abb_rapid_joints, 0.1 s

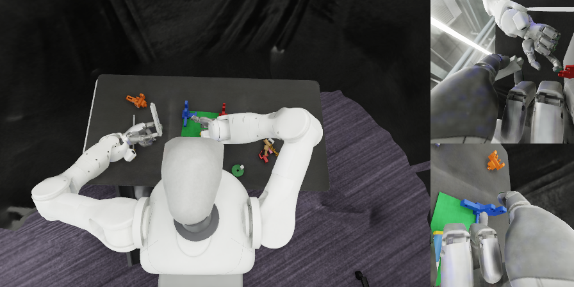R joints 113 -23 -47 104 66 -28 6, 442 29 143, 28 91 -31, -10 35 93, 34, tips -40 -78 198, -37 -119 196, -17 -77 100, 3 -78 93, 23 -84 83. L joints 54 -70 3 89 -27 33 33, 368 177 196, -23 -93 28, 77 -35 -54, 18, tips -42 81 195, -41 107 195, -20 75 101, 1 77 96, 18 80 85. Camera -9 -42 1240, 30 -2 -95, -2 -100 1
T_ROB_R: MoveAbsJ [113.3,-23.0,-47.1,104.2,66.4,-28.3,6.4], vmax, fine, tool0;
T_ROB_R: g_MoveTo 34.2;
T_ROB_R: Set_thumb [-40.3,-77.5,197.6];
T_ROB_R: Set_index [-37.3,-118.5,196.3];
T_ROB_R: Set_middle [-17.2,-77.3,99.8];
T_ROB_R: Set_ring [2.7,-78.4,93.2];
T_ROB_R: Set_little [22.6,-83.7,83.4];
T_ROB_L: MoveAbsJ [54.0,-70.1,3.3,89.0,-27.0,32.9,32.6], vmax, fine, tool0;
T_ROB_L: g_MoveTo 17.6;
T_ROB_L: Set_thumb [-42.2,81.4,195.2];
T_ROB_L: Set_index [-40.9,107.4,195.4];
T_ROB_L: Set_middle [-19.7,74.9,100.6];
T_ROB_L: Set_ring [0.8,77.0,95.7];
T_ROB_L: Set_little [18.1,80.3,85.4];

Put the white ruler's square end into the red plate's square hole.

T_ROB_R: MoveAbsJ [114.9,-22.5,-48.0,104.8,63.6,-27.2,5.2], vmax, fine, tool0;
T_ROB_R: g_MoveTo 36.0;
T_ROB_R: Set_thumb [-40.4,-77.6,197.6];
T_ROB_R: Set_index [-37.2,-118.1,196.2];
T_ROB_L: MoveAbsJ [52.8,-70.0,2.8,91.0,-24.0,30.5,32.1], vmax, fine, tool0;
T_ROB_L: g_MoveTo 0.0;
T_ROB_L: Set_thumb [-42.2,81.3,195.3];
T_ROB_L: Set_ring [0.8,76.9,95.7];
T_ROB_L: Set_little [18.0,80.4,85.3];
